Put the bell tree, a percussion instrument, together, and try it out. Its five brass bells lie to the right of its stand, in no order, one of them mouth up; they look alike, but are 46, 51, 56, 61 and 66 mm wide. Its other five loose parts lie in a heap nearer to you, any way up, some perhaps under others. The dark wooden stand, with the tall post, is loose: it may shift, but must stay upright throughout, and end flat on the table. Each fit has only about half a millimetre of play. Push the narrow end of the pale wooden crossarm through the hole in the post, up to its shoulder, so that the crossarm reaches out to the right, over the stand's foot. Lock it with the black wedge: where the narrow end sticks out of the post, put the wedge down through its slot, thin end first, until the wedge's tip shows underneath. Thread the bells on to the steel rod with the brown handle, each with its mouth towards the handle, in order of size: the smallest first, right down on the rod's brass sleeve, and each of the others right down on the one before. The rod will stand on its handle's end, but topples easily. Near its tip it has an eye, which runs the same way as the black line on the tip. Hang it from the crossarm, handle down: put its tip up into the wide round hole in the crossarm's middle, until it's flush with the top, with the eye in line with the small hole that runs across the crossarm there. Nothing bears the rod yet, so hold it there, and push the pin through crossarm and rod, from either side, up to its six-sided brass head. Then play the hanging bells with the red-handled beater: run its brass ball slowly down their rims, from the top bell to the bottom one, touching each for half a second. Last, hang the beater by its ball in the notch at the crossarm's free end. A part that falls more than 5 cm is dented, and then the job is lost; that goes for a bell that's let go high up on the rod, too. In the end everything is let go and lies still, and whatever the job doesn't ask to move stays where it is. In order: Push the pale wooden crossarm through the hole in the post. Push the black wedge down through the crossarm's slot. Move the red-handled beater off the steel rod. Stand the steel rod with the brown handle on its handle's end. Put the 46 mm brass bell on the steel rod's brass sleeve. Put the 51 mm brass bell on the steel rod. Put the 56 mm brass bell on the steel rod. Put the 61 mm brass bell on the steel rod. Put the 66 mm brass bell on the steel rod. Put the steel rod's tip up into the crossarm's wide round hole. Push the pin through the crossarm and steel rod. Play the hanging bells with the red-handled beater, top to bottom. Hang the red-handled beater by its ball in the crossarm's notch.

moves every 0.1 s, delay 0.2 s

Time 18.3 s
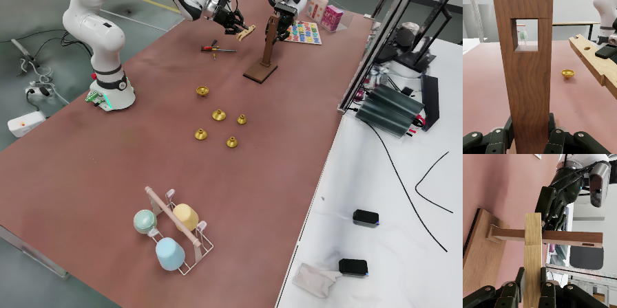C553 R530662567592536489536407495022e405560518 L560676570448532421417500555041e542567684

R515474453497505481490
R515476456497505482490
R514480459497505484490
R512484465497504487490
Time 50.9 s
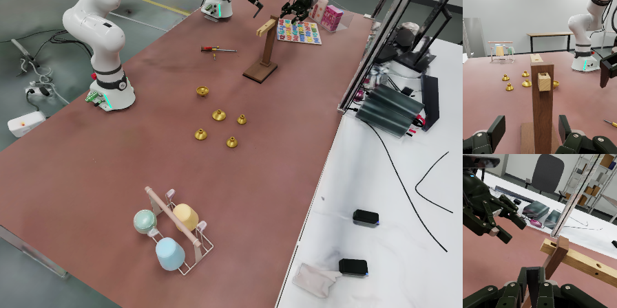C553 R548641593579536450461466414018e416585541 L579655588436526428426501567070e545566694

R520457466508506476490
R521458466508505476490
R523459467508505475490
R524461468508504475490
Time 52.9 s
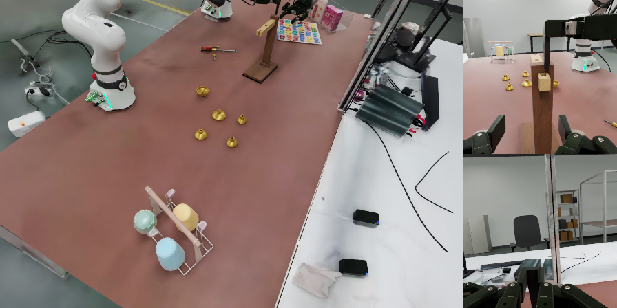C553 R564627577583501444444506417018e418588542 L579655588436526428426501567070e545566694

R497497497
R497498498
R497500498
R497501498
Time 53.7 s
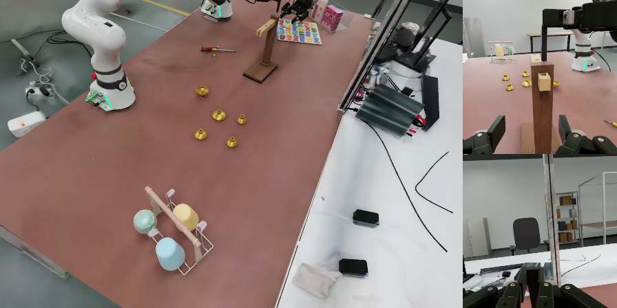C553 R564625576583500444444507417018e418587542 L579655588436526428426501567070e545566694

hold
hold
hold
hold
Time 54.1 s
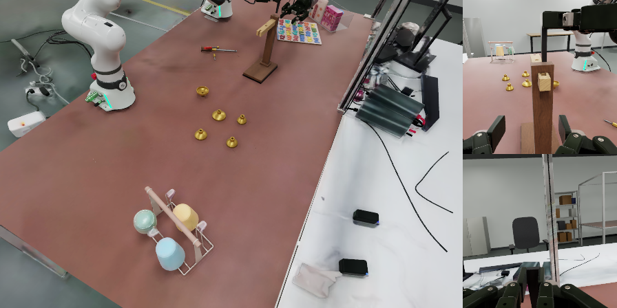C553 R564625576583501444444507417018e417587542 L579655588436526428426501567070e545566694

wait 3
R503501499
R504502498
R504503498
R504505498
R504506499
R504508499
R504508500
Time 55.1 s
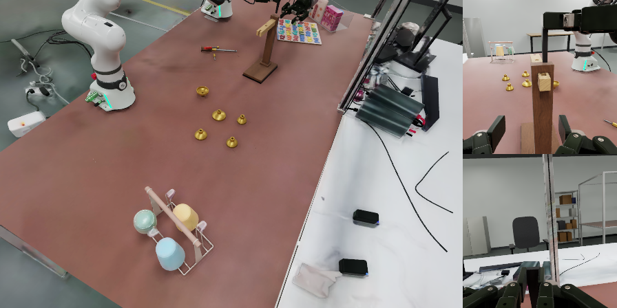C553 R564626575583501444444506417018e417587542 L579655588436526428426501567070e545566694

R505509500
R505509501
R505509501
R506509501
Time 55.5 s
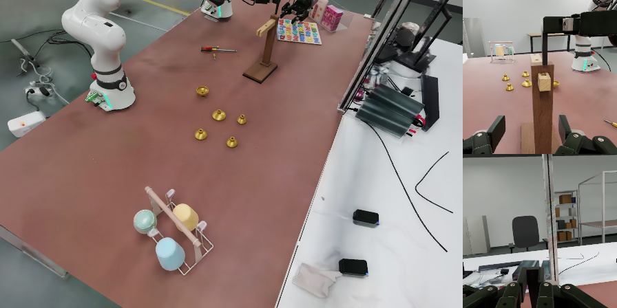C553 R563627575583501444444506417018e417587542 L579655588436526428426501567070e545566694

R506510501
R506510501
R506511501
R505511501
R505511501
R505511501
R505511501
R505511501
R505511501
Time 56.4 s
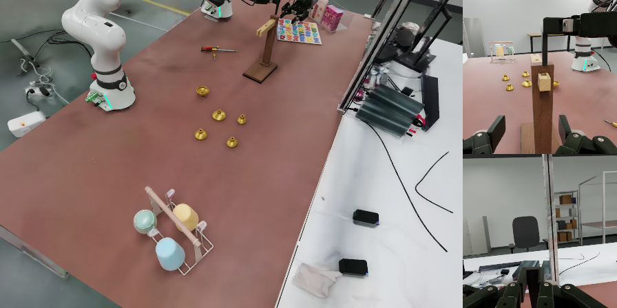C553 R563627575583501444444506417018e417587542 L579655587436526428426501567070e545566694

R505511501
R505511501
R505511501
R505511501
R505511501
R505511501
R505511501
R505507502
R506504503
R506501503
R506499503
R506498503
R505496503
R505496503
R505496503
R505496503
R505496503
R505496503
R504496504
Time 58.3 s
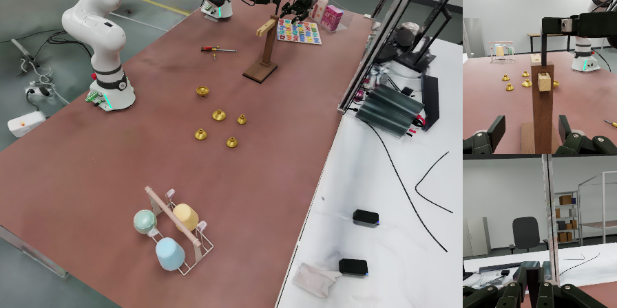C553 R564627575583500444444507417018e418587542 L579655587436526428426501567070e545566694

R502497503
R501499503
hold
hold
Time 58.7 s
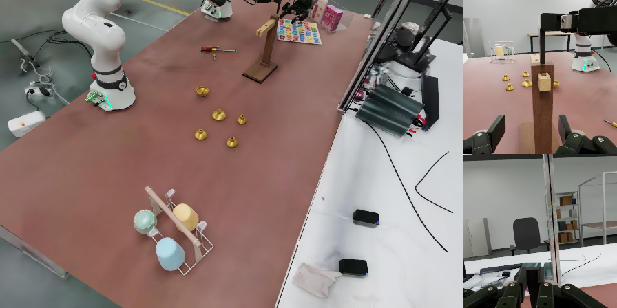C553 R565625576583500444444507417018e418588542 L579655587436526428426501567070e545566694

R499501499
hold
hold
hold
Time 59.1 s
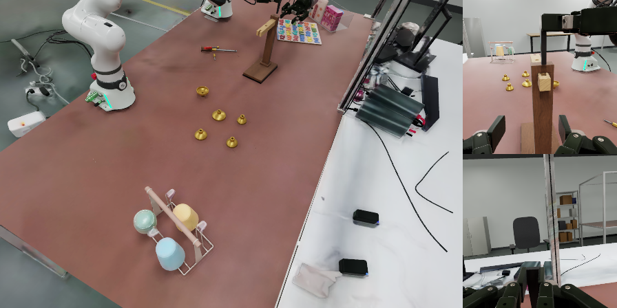C553 R565626576583501444444507417018e418588542 L579655587436526428426501567070e545566694

hold
R499500499
R499501499500499499490
R499503499
R499504498
R499505498
R498506497
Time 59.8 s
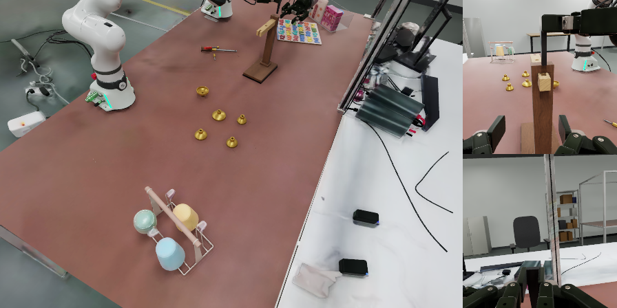C553 R565626576583501444444507417018e418588542 L579655587436526428426501567070e545566694

R498506497
R498506497
R498506497
R498506497
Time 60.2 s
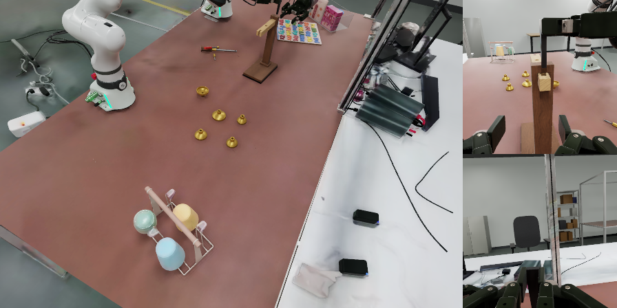C553 R565627576583501444444506417018e419589542 L579655587436526428426501567070e545566694

R498506497
R498506497
R498506497
R498506497
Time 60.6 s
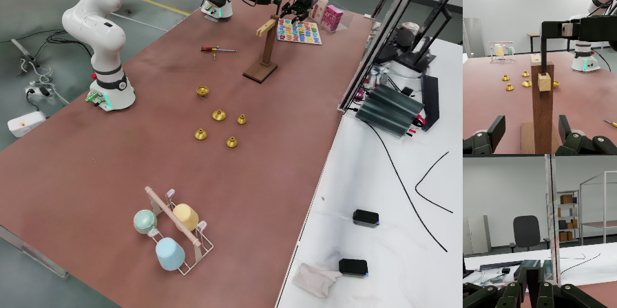C553 R565628576583501444444505417018e419589542 L579655587436526428426501567070e545566694

R498505497
R498504497
R498503497
R498502497
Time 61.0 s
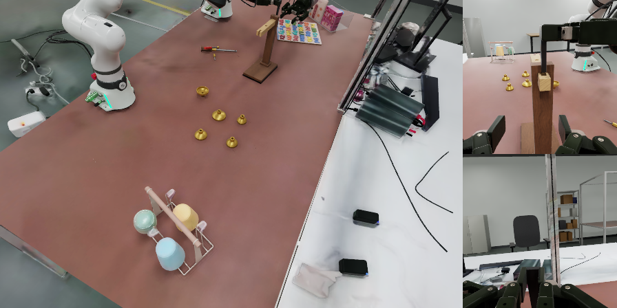C553 R565629576583501444444505417018e419589542 L579655587436526428426501567070e545566694

R498502497
R498500498
R498498499
R498497501
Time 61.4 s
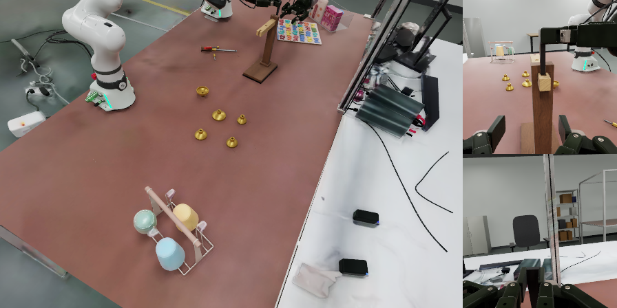C553 R565631576583501444444507417018e419590542 L579655587436526428426501567070e545566694

R498497501
R498497501
R498497501
R498497500
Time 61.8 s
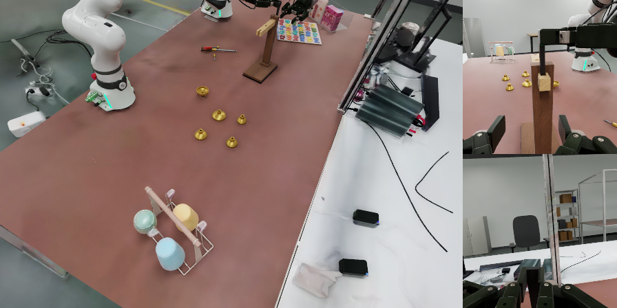C553 R565631576583500444444507417018e419589543 L579655587436526428426501567070e545566694

R498497500
R499497499
R499498499
hold
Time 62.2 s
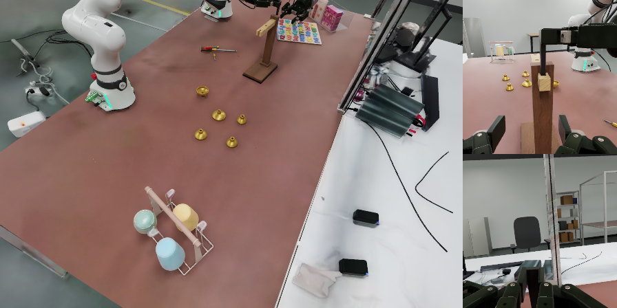C553 R565630576583500445445507417018e418589543 L579655587436526428426501567070e545566694

hold
hold
hold
hold
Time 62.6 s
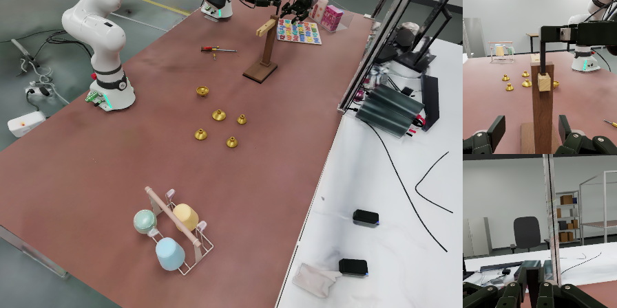C553 R565630575583500445445507417018e418589542 L579655587436526428426501567070e545566694

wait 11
R500501501
R500502501
R500502501
R501503500
R501503500
R501504500
R501505500
R501505500
R501506500
R501506500499501500490
R502506500
R502506500
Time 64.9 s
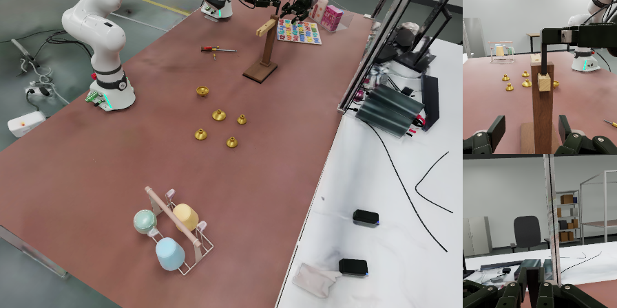C553 R564631576583500445445507417018e418589542 L579655587436526428426501567070e545566694

R502505500
R502505500
R502505500
R502505500
R502505500
R502505500
R502505500
R502505499
R502505499
R502505499
hold
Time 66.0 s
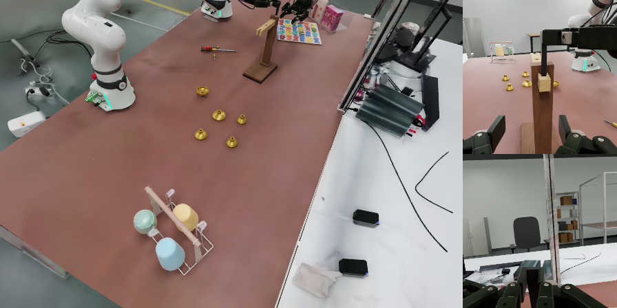C553 R564632576583499444444506417018e418590543 L579655587436526428426501567070e545566694

R501495500
R500492500
R500492499
R500492499
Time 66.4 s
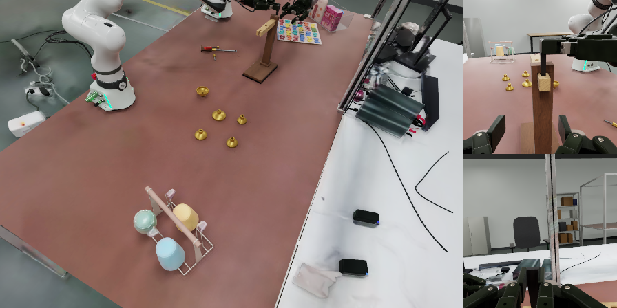C553 R565634576583499444445505417018e419591543 L579655587436526428426501567070e545566694

R499493499
R499495499
R498497499
R498498499
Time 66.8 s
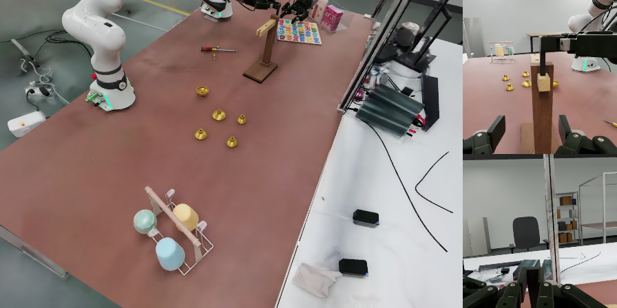C553 R565633576583499444444506417018e419591543 L579655587436526428426501567070e545566694

R498499499
R498501499
R498503499
R498504499
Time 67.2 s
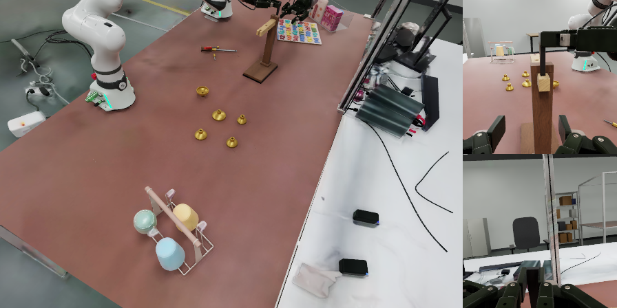C553 R565631576583499444444507417018e419591543 L579655587436526428426501567070e545566694

R498504499
R499505500498500502490
R500507500497500502490
R500508500497500502490
R500510501497500502490
R501511501497500502490
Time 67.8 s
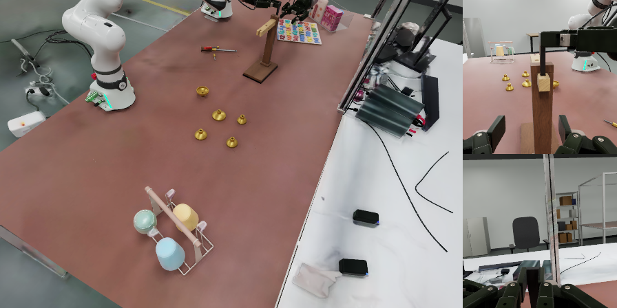C553 R565632576583499444444506417018e419591543 L579655587436526428426501567070e545566694

R501512501497500502490
R501514502497500502490
R501516502497500502490
R501518502497500502490
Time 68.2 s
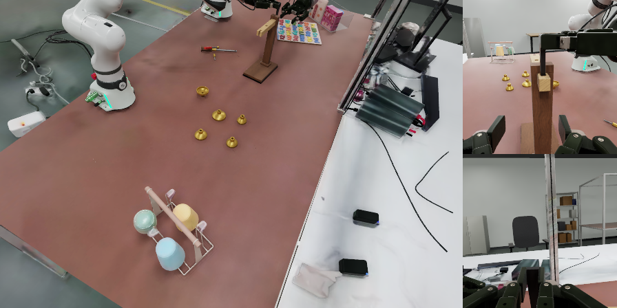C553 R565632576583500444444504417018e419591543 L579655587436526428426501567070e545566694

R502520501497500502490
R502520501497500501490
R502519501497500501490
R502519500497500501490
